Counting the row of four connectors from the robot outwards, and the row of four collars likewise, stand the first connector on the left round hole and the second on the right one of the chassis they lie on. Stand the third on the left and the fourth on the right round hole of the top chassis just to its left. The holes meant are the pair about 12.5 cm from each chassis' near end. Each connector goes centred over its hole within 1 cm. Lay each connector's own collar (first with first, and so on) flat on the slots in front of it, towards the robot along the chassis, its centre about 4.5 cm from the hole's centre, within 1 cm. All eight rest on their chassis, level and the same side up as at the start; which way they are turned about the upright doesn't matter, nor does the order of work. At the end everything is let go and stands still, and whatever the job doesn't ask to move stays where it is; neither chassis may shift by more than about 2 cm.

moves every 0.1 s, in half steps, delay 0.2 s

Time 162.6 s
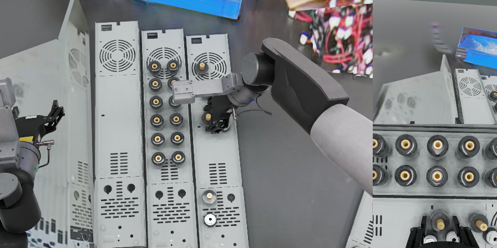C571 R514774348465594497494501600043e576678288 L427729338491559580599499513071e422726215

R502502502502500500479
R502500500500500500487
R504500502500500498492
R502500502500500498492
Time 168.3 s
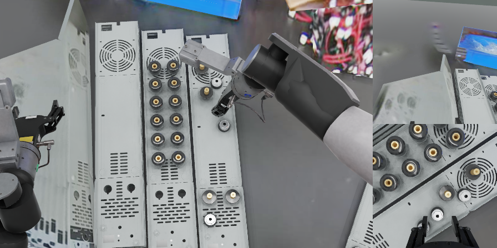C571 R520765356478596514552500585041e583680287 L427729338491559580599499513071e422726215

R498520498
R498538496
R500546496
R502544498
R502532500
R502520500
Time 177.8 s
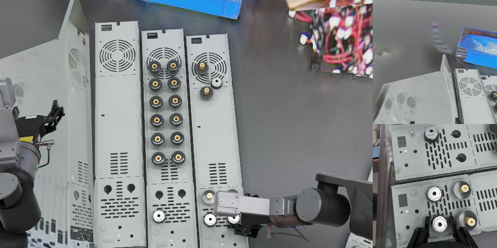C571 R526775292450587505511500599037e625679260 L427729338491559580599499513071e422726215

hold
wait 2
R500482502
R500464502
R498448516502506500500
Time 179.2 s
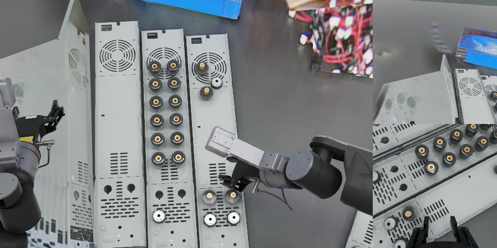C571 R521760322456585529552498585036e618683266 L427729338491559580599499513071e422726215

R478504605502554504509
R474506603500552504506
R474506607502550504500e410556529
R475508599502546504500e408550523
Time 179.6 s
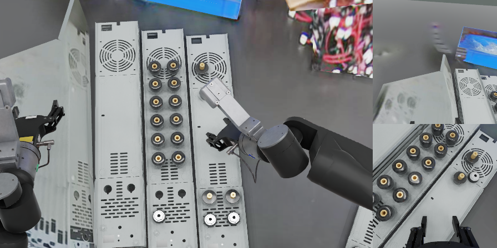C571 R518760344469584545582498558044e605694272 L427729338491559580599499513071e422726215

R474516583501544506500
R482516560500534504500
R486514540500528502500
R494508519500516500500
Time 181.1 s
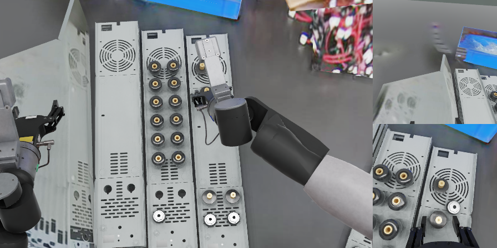C571 R514771365487582556597500523044e584704277 L427729338491559580599499513071e422726215

R498510500
R498506498
R498504498500500500478
R498502498500500500478
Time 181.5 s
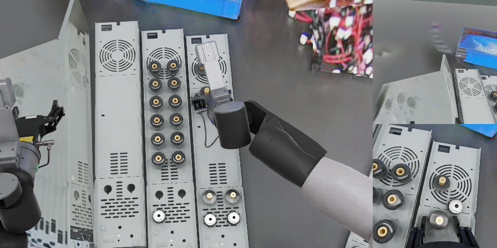C571 R514773365487582556597500523044e583705276 L427729338491559580599499513071e422726215

R498502500500498500487
R498500500500498500492
R500500500500500500492
R500502500500500500492
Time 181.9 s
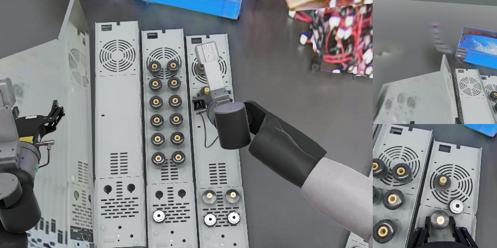C571 R514774365486582556597500523031e583705276 L427729338491559580599499513071e422726215

R500474498
R499448494500498500490
R498426458502486502490
R501420422502474502490
R499446386500464500490
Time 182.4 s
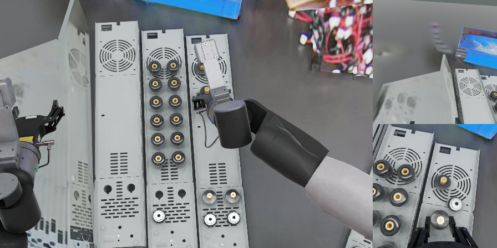C571 R513765360484582555596500527031e588704275 L427729338491559580599499513071e422726215

R493470366500460500490e579514448
R478492353500456500490e563520446
R466500355500454502490
R445506365498456500490
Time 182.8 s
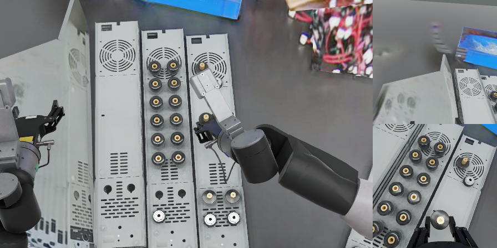C571 R510757335470582549584499554031e601704269 L427729338491559580599499513071e422726215

R428506374498458500490
R412514402500464502490
R407524427500470500490
R432534456498484500490
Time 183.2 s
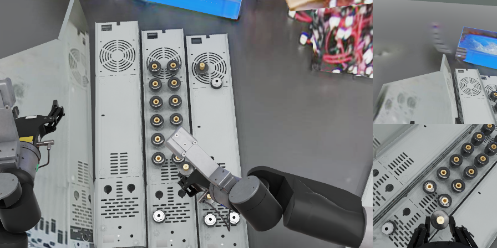C571 R497759310456582538565500576031e603706266 L427729338491559580599499513071e422726215

R456540476
R481538492
R491530493
R498520500
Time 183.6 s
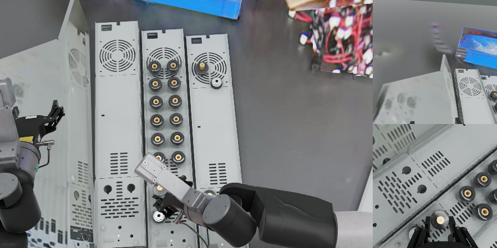C571 R487767304454582534559500580031e597709267 L427729338491559580599499513071e422726215

R498516498
R498506500500500500514
R498500500500500500507
hold
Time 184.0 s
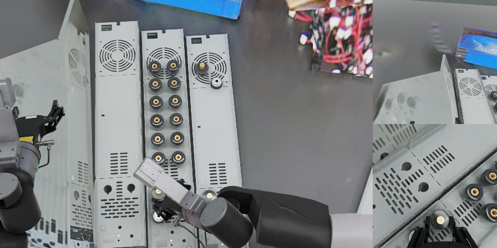C571 R487770304454582534560500580033e596710267 L427729338491559580599499513071e422726215

hold
hold
hold
R500478500
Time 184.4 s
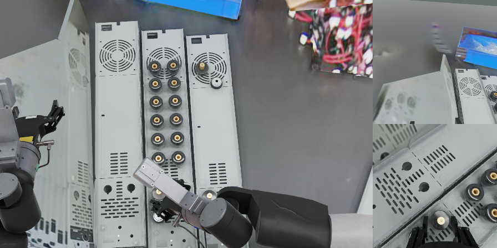C571 R487770304454582534560500580038e596710267 L427729338491559580599499513071e422726215

R500456500
R508446525
R521446548
R541460589502500498500
R553476615
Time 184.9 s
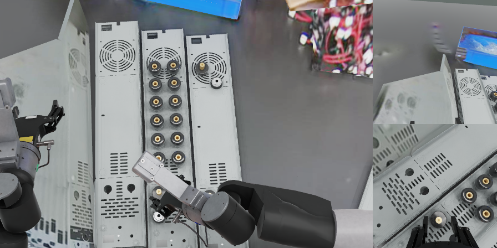C571 R488761307454582533559501581038e597706269 L427729338491559580599499513071e422726215

R565488632502504496500
R567494630499504494500
R565496630499502494504
R565496630499502494500
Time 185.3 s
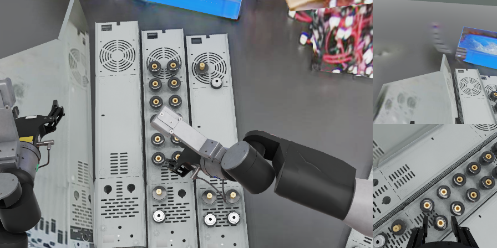C571 R498758330454583531558502581038e599696274 L427729338491559580599499513071e422726215

R561498631499504494500
R561500629501504494500
R556510619501502494500
R553522611
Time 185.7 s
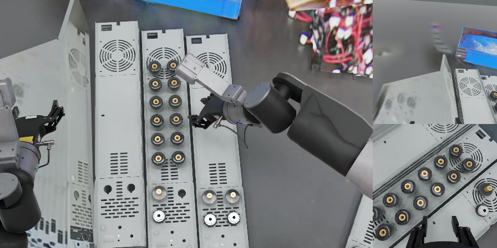C571 R510759355457585530559501581041e595687281 L427729338491559580599499513071e422726215

R540526583500502496500
R529524555
R510512525
R505504508
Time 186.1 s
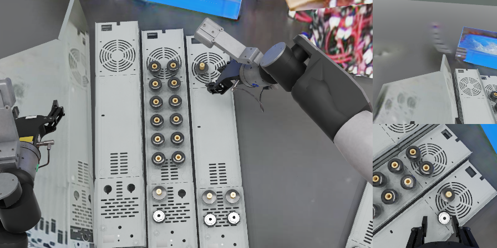C571 R518764372459586530559501580041e586683285 L427729338491559580599499513071e422726215

hold
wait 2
R500520500
R500538500
R502548496
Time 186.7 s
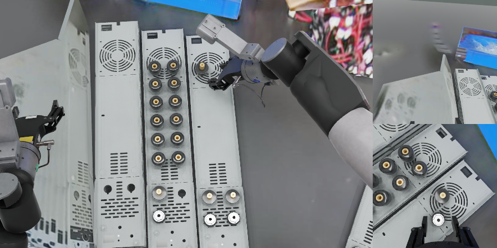C571 R519765374459586531560500580041e582684286 L427729338491559580599499513071e422726215

R500544496
R500532498
R500522498
R500512498
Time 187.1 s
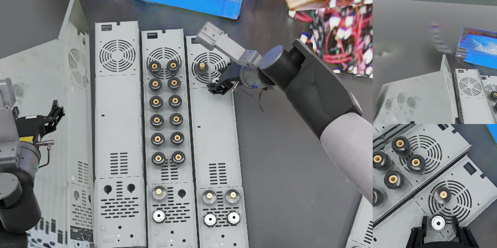C571 R519773374459586530560500580041e579687285 L427729338491559580599499513071e422726215

R500508498
R500506498498500500481
R502504498498500498481
R502502500500500498489
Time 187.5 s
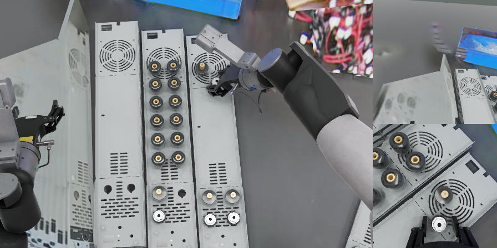C571 R518774373459586530560500580035e578688285 L427729338491559580599499513071e422726215

R502502500500500500495
R502502498500500500495
R502500500500500500495
R502500500500500500505
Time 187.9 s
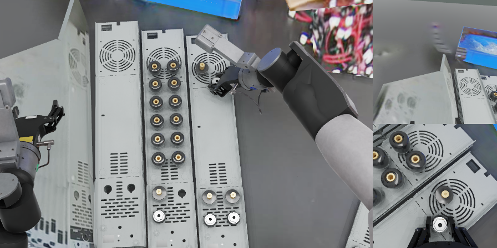C571 R518774373460587530559500580028e578688285 L427729338491559580599499513071e422726215

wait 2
R502478496
R501454494
R500440454500494502500
R502442413502490502500
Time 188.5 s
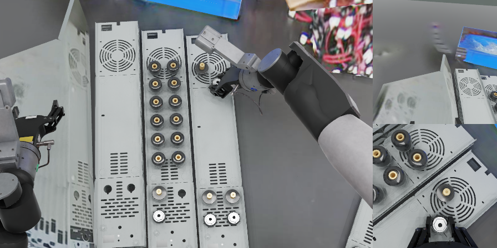C571 R519771372460587529559500580028e584687284 L427729338491559580599499513071e422726215

R502464377500484502500
R499480361500482502500
R494492354500480500500e583524444
R490498352498480500500e569530443
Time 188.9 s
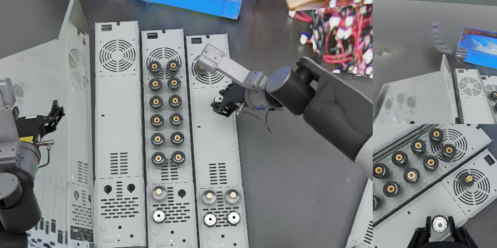C571 R519763350457586527552499586028e601685278 L427729338491559580599499513071e422726215

R478500353496480502500
R476500354498480502500
R462500359500480502500
R450504360498482500500
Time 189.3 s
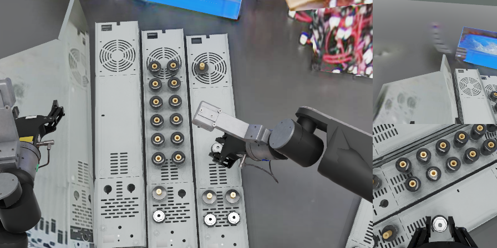C571 R516763321454586520539499592028e613689269 L427729338491559580599499513071e422726215

R437508384496486500500
R427512407498488502500
R436516440498492502500
R450522461
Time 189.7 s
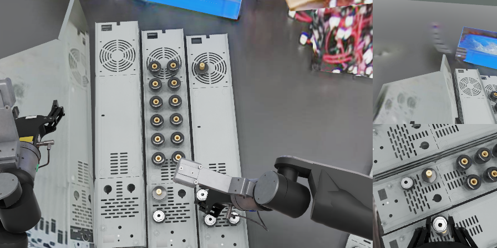C571 R505764299453587516530499595028e613694267 L427729338491559580599499513071e422726215

R474526484
R489526489
R496520498
R498514498
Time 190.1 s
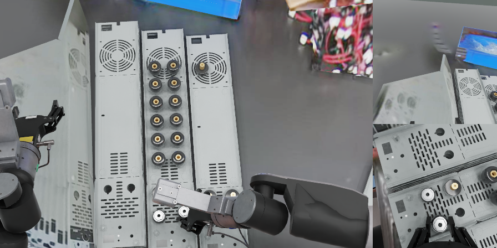C571 R499769294452587514528500596028e608699268 L427729338491559580599499513071e422726215

R498506498500500500514e499488510
R498502496500500500507e499484512
R498496502
R498496502
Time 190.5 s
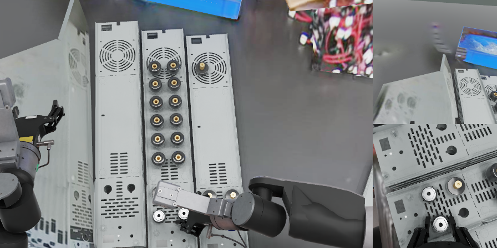C571 R499771294452587514529501596037e608698268 L427729338491559580599499513071e422726215

R496498500
hold
hold
hold
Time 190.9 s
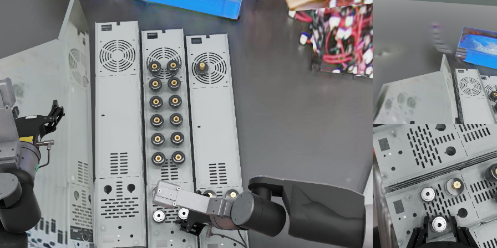C571 R498771294452587514528500596036e607697269 L427729338491559580599499513071e422726215

hold
R500476504
R501452506
R507438552502508502500
R513440591504514502500
R520460629504520502500
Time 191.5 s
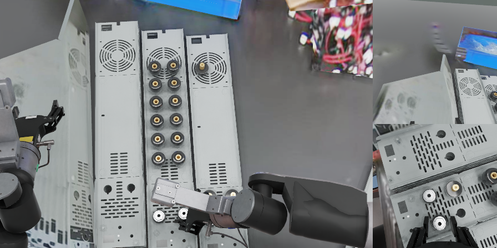C571 R498764296452587514530502595036e607695270 L427729338491559580599499513071e422726215

R521478641504524504500
R522490649504528504500
R520496645502528502500
R520498645502530502509
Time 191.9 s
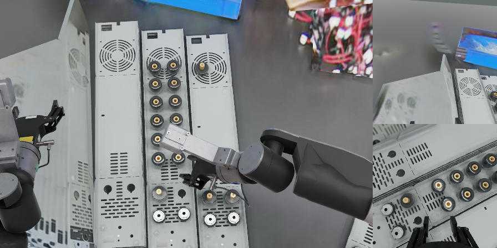C571 R503758323453585524545500589036e605691274 L427729338491559580599499513071e422726215

R518496643504530504509
R518498641502530504506
R518498641502530504500
R517506637504526504500
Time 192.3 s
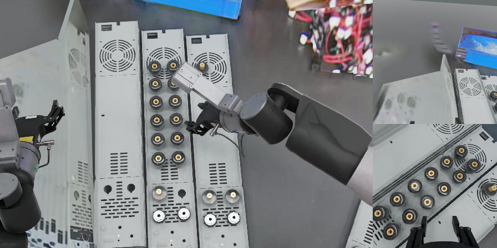C571 R507759353458584534563500578044e595690279 L427729338491559580599499513071e422726215

R518516629502524502500
R515522595500520500500
R508520566502518502500
R503512530502510500500
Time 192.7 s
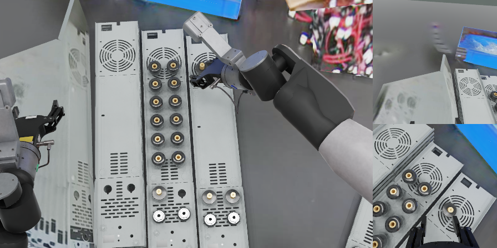C571 R510761378463582543576500565044e582689284 L427729338491559580599499513071e422726215

R503506506
hold
hold
hold
